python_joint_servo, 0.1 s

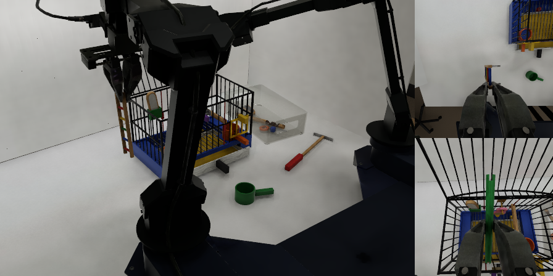R joints 45 21 -2 -42 48 68, 446 27 240, 68 0 -73, 1 -100 1, 11. L joints -10 -22 25 2 79 -11, 266 253 314, 14 0 -99, -1 -100 0, 6. Camera -485 553 668, 72 -48 -50, -56 -83 0
right.servo_j([0.792, 0.360, -0.029, -0.738, 0.831, 1.183])
right.gripper.move(0.011)
left.servo_j([-0.181, -0.387, 0.430, 0.032, 1.386, -0.186])
left.gripper.move(0.006)

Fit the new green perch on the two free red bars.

right.servo_j([0.798, 0.384, -0.022, -0.736, 0.824, 1.181])
right.gripper.move(0.000)
left.gripper.move(0.000)
